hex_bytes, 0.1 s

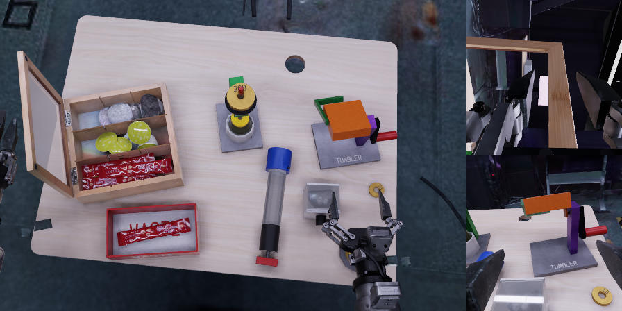R 240 1002 223, -2 29 96, 100 -1 3, 88. L -403 879 329, 16 -2 99, -6 -100 -1, 41. Camera 1165, 0 96 29, 100 0 0

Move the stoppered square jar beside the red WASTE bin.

7F57F78028107F578F0007D4806789800800800854
